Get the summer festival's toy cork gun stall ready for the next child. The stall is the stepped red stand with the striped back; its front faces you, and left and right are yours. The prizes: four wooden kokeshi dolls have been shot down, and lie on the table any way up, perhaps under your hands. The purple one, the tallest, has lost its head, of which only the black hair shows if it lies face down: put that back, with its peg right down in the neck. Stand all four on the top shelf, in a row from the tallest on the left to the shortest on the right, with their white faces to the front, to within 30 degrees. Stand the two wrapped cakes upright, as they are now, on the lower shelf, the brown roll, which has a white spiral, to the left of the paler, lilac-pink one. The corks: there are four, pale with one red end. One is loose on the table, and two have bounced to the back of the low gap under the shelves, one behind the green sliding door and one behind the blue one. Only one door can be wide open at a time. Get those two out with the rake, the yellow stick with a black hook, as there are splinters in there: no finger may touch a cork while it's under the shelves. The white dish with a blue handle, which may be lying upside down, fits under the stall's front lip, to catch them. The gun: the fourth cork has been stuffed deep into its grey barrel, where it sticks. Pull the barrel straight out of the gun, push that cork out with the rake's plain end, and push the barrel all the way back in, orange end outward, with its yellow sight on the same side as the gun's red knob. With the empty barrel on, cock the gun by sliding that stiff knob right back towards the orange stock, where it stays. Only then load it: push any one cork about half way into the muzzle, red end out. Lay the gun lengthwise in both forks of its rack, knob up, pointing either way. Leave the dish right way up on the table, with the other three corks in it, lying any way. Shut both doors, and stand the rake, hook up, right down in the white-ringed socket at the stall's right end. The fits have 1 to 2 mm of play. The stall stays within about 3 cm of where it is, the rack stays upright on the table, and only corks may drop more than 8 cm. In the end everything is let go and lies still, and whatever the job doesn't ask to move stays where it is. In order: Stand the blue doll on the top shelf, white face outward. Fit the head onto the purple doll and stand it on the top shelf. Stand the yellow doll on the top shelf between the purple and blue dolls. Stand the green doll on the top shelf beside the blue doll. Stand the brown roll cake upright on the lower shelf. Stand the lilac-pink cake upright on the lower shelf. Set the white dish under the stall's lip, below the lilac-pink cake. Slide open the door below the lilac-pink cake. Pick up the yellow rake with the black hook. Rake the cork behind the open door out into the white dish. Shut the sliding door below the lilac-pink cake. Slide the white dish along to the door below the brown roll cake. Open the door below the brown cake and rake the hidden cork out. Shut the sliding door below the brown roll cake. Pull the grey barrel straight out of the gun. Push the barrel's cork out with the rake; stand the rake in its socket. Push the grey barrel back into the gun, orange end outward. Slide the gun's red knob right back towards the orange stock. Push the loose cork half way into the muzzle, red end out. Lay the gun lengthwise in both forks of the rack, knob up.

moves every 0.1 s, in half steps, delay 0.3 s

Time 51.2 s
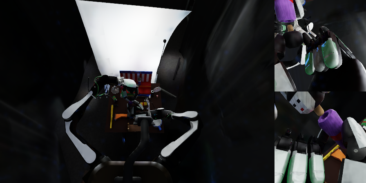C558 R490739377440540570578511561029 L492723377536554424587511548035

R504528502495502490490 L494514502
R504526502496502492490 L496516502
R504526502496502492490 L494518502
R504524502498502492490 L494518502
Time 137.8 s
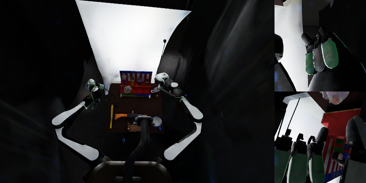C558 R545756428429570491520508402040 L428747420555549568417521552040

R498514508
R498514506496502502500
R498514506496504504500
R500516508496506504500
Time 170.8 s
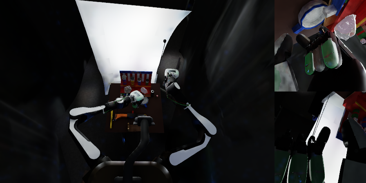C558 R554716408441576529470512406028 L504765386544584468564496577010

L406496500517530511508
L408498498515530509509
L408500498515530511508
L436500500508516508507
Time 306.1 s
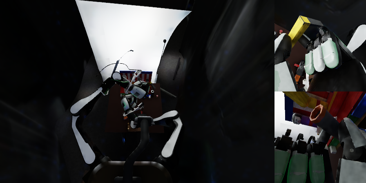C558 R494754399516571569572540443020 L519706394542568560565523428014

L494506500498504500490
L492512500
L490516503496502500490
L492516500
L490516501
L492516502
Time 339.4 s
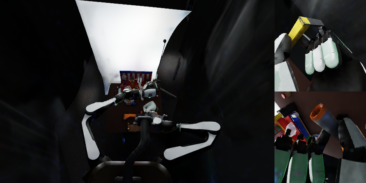C558 R529753359471595491527499404020 L534730417535551578593486467013

R494504494 L500512498500500498514
R494506494 L500516498500500500505
R494506494 L502518498
R494504494 L502516500498500500514
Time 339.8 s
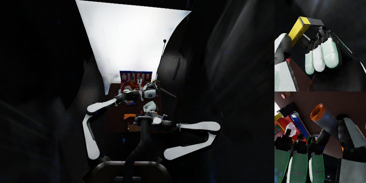C558 R529753359471595491527499404020 L534734417535552578594486467013

R494504494 L500518500498500500514
R496504494 L500518500500500500511
R496504494 L498516500500500500507
R496504494 L498510500500500500511
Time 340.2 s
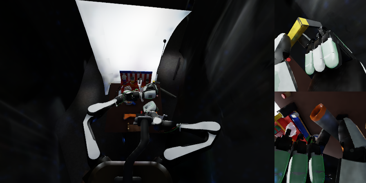C558 R529753359471595491527499404020 L534736417535552578593485467017

R494504494 L498504502500500500510
R494506494 L500502502500498500509
R496504496 L500500502500498500506
R496504496 L500502500500500500505
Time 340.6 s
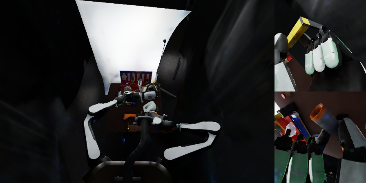C558 R528753359471595491527499404020 L534739416536552578593485467025

R496502496
R496502496
R496502496
R496502496
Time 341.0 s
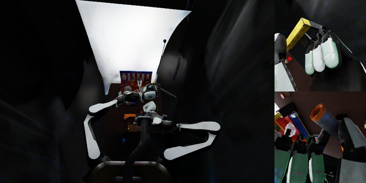C558 R528753359470595490527498404020 L534739417535552578593485467028

R496504496
R498502498
hold
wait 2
R502506500500502502490
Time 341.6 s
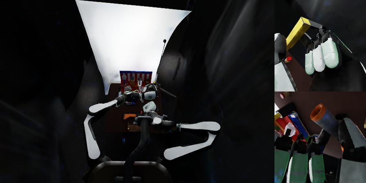C558 R528753358470595490527498404020 L534739416535552578593485467029

R504508502500506506490
R514518507499512514490
R523524513499516520490
R535530518499520520490
R541534520499522520490
R541534520499522522490
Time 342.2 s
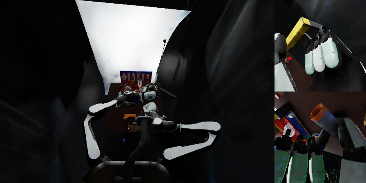C558 R527756359460591490523500403020 L534739416535552578593485467029

R541536518499520522490
R541534516499520518490 L493488480
R539532514499518516490 L486476461
R529522510499512512490 L479472443492496496500
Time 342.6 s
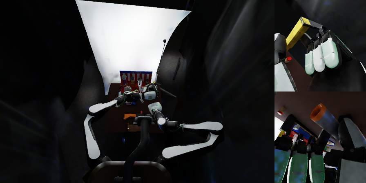C558 R532762362442581497507501400020 L534739416535552578593485467029

R523516509498508504490 L465476446485488491500
R512508505 L461494458477482487505
R504502502 L464514466471480486505
L466526470469478486505
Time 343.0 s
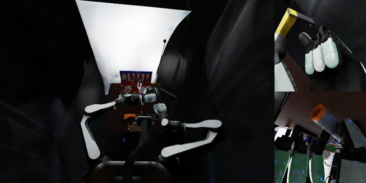C558 R537767364433574503496500400020 L533736408535553577594482469029

L470528468467480486500
L474526466467480484505
L474522466469480484500
L476524465467480482500
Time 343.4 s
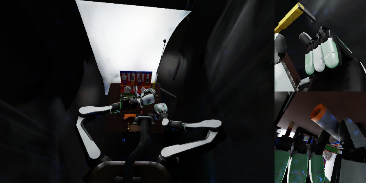C558 R538768364433574503495500400020 L528736403531561573594470485030

L476522465469480482500
L478520467469482482505
L478520467469482482500
L476516469471480482505
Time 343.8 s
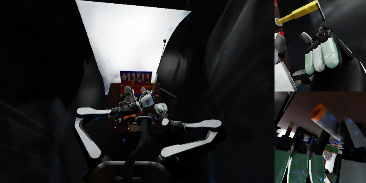C558 R538768364433574503495500400020 L523741398528573563591459507031

L476518469471478482500
L476518467471478482500
L476518467471480482500
L476516469471480484505
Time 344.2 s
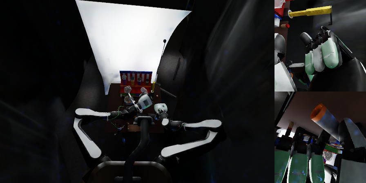C558 R538768364433574503495500400020 L517746392530582549581451532032

L474516471473478484500
L476514471473478482505
L476516471471478482500
L474516471471478482505
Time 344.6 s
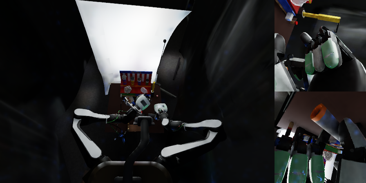C558 R538768364433574503495500400020 L513750386533587536569452554033

L474516473473478484500
L474516473473478484500
L474516473471478482500
L474516473471478484505
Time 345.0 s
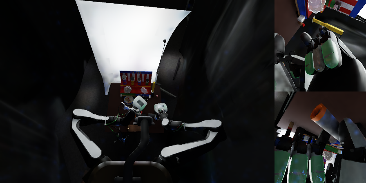C558 R538768364433574503495500400020 L508753381538589525555456571034

L472514474473478484500
L472514476473478482505
L472514476473478484500
L471514478473478486505
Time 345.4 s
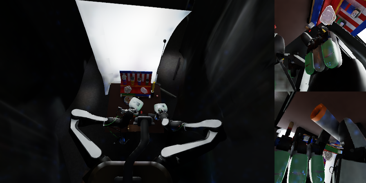C558 R538768364433574503495500400020 L503758375546588512536469588035

L475510481477482485500
L481506487485486489500
L483506491488488493500
L487506489488490493500
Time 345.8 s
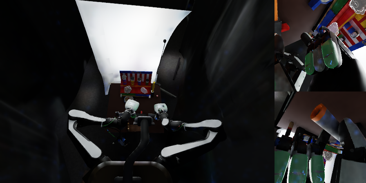C558 R538768364433574503495500400020 L499762370554584503522483596036

L489504491488490493500
L487504491490492495500
L490502493492494494500
L492502494494494494500
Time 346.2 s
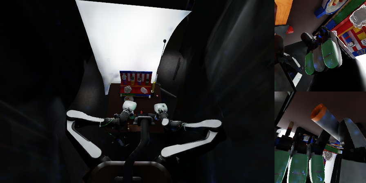C558 R538768364433574503495500400020 L496764367560580499512493599037

L492504492492492494500
L494502494494496496500
hold
hold
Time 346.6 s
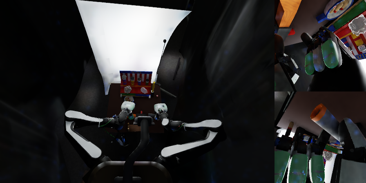C558 R538768364433574503495500400020 L494764366563578497507498600037

hold
hold
hold
R500510502500500498490 L502506500
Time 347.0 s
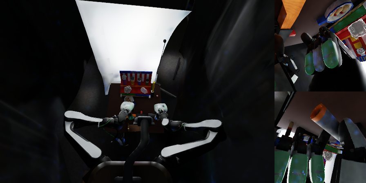C558 R538768364433574503495500400020 L493765366564577496505500600037

R500520502500500496490 L502512502
R500534502498502492490 L500524502
R494540498496502492490 L500528502
R490538499496502494490 L502530500
R492526498 L504520500
R494516498 L504518500
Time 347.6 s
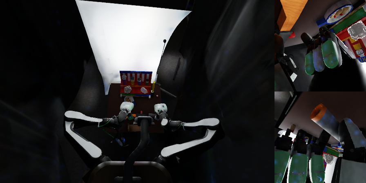C558 R539770365435576505493501400020 L493766366564577497505500600037

R498510498 L502518502
R500506502 L502520500
R500506502 L502520500
R500506500 L504518500
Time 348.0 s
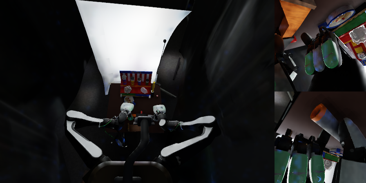C558 R538775365437578503492498400020 L493770366564577497505500600037

R500506500 L504518500500500500500
R500506500 L504516500
R500504502 L502512500500500500461
L502506500500500500461
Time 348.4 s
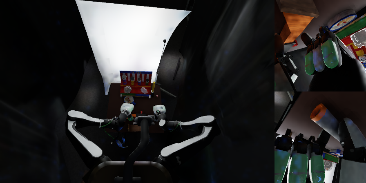C558 R538777365437578504492498400020 L493774367564577497505500600037

L502502500500500500476
L502502500500500500483
L502502500500500500483
L502502498500500500483
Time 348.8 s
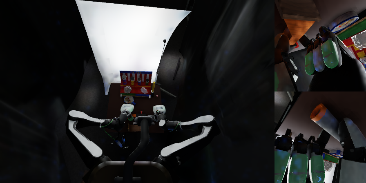C558 R538777365437578504492498400020 L493775367564577497505500600020

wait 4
R496498498500500496490
R492496498500500494490
R482498499
R476498499
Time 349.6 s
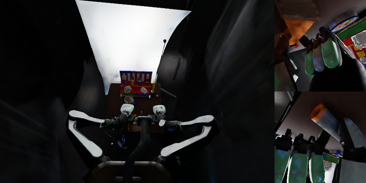C558 R538777365437578504492498400020 L493775367564577497504500600020

R478500499
R482500499
R484498497
R486498495
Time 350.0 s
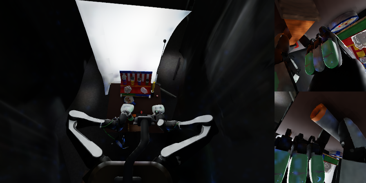C558 R537777366440580504492499400020 L493775367564577497504500600020

R486498499
R486500503
R484500503
R484500499
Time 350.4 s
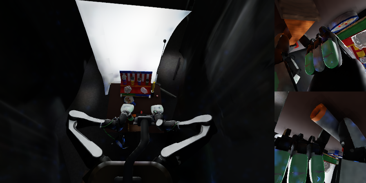C558 R535777365440580504492499400020 L493775367564577497504500600020

R488502497
R490502497
R490502497
R490502497
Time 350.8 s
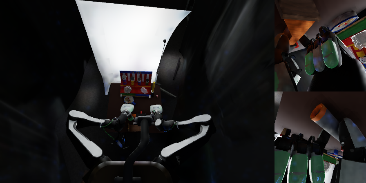C558 R533777366440580505491499400020 L493775367564577498504499600020

R490502497
R490502497
R490502497
R494502496
hold
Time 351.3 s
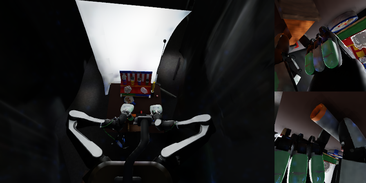C558 R533777366440580505491499400020 L493775367564577498504499600020

hold
hold
R494498502500496498490
R486498505500490498490 L502500500
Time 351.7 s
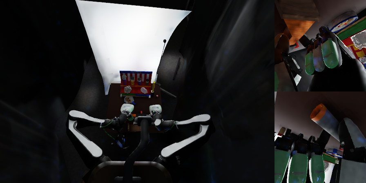C558 R532777366440580504492499400020 L493775367564577498504499600021

R480500503500486500490 L504500498500502498490
R478500503500486498490 L508500496
R478500499498492504490 L508500496
R474502496497498512490 L508500496498502498490
R482504495498500508490 L508498498
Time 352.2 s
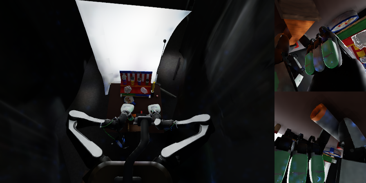C558 R530777367441581500499500400020 L493775367564577497505499600021

R484502493500506502490 L508498498
R481500489500514498490 L508500498
R481498487498518496490 L508500496
R479498489498518498490 L508500496
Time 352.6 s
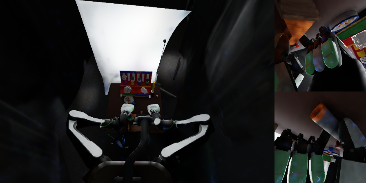C558 R528777367438579500499499400020 L493775367564577497505500600021

R479500489498512506490 L508498496
R479502491501508514490 L506500496
R482502493499496510490 L506500496
R482500495498484504490 L508500496
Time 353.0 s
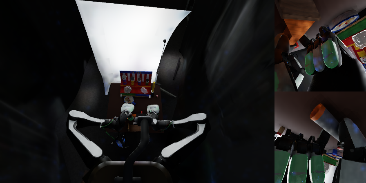C558 R528777366443582508486499401020 L493775367564577497505499600021

R482500495498482504490 L508500496
R482500493496484504490 L508498496
R484502493496490504490 L506500496
R481502491496492504490 L506500496
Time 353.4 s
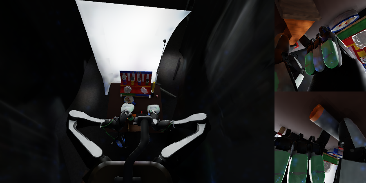C558 R528777366441581508487500401020 L493775367564577497505499600021

R481502491498494504490 L508498496
R481502491498494504490 L508500496
R481502491496494504490 L506500496
R481500489496496504490 L506500496
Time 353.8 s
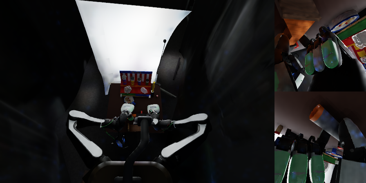C558 R528777367441581506490500400020 L493775367564577497505499600021

R483500491498496504490 L508500496
R481500491498494506490 L508500496
R481502491498494506490 L506500496
R481500491498496504490 L506500496
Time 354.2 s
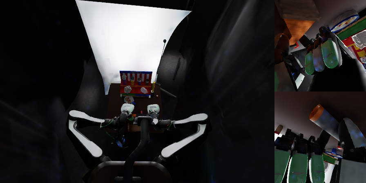C558 R528777367441581505491500400020 L493775367564577497505499600021

R481500489496496504490 L508500496
R481500489496496504490 L508500496
R481500491498494504490 L506500496
R481500491498494504490 L508500496
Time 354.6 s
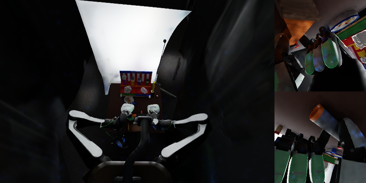C558 R528777367441580505491500400020 L493775367564577497505499600021

R481500491498494504490 L508500496
R481500491498496504490 L506500496
R481500491498496504490 L508498496
R481500491498496504490 L508500496
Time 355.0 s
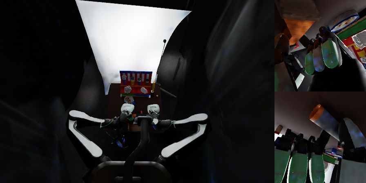C558 R528777367441581505491500400020 L493775367564577497505499600021

R481500491498494504490 L506500496
R481500491498494504490 L506500496
R481500491498496504490 L508498496
R481502491498496504490 L508498496
R481502491498496504490 L506500496
R481500491498494504490 L506500496
R481500491496494506490 L506500496
R483500491498496504490 L506500496
R488500493 L506500496
R492500494500498502490 L502500498
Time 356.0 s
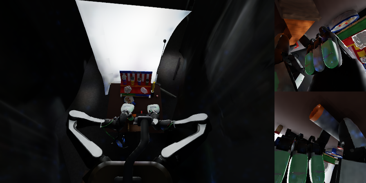C558 R528777367441581506490500400020 L493775367564577497505499600021

R496502498500500500490 L500500498500498498490
R496502498
R496500498500500500531 L498500500
R496500498500498500531 L494502502500498502490
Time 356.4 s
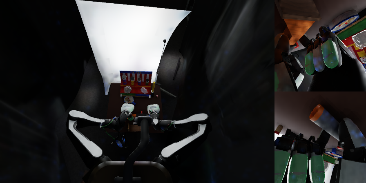C558 R528777367441581505491500400020 L493775367564577497505499600021

R494500498500498500524 L494502502
R500498500500500500515 L496500500
R502498502500502500510 L496500500
R502498502500502500507 L496502502
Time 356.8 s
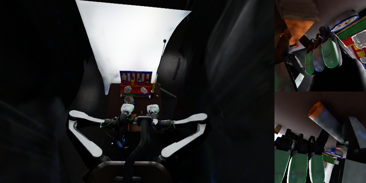C558 R527777366441580505491500400033 L493775367564576497505499600021

R504498502502500500506 L496502502
R504498502502500500506 L496500502
R504498502500500498505 L496500500
R504498502500502498505 L496502500
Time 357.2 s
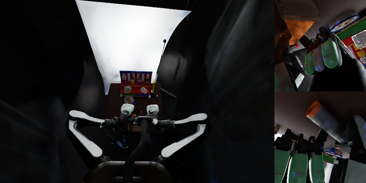C558 R527777366440580505491499400040 L493775367564576497505499600021

R504500502502502500505 L494502502
R504498502502502500505 L494500502
R504498502502500498505 L496502502
R504498502500500498505 L494502502
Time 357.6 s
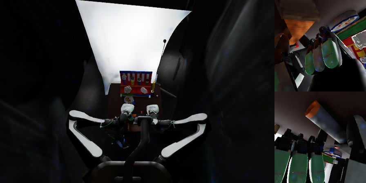C558 R527777366440580504492499400041 L493775367565576497505499600021

R504498502 L494500502
R504498502 L496500500
R504498504 L494502500
R504498504 L494500502
